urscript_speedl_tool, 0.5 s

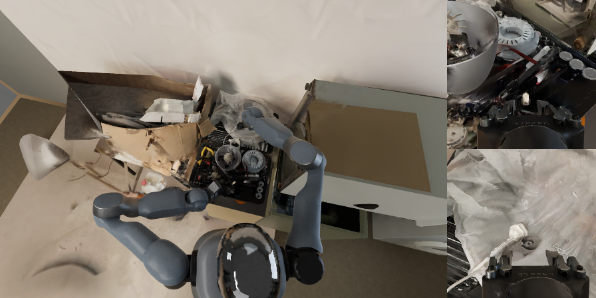R 138 1162 651, -4 95 31, 99 0 14, 55. L 61 1187 308, 56 71 43, 60 0 -80, 37. Camera 1201, 1 92 40, 100 -1 0

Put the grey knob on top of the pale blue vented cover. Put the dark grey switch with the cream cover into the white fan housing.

speedl(in_tool([-0.003, -0.001, 0.021, -0.01, 0.00, 0.00]), a=5) # right
rq_move(219) # right
speedl(in_tool([0.001, 0.000, 0.014, 0.01, 0.00, -0.01]), a=5) # left
rq_move(255) # left
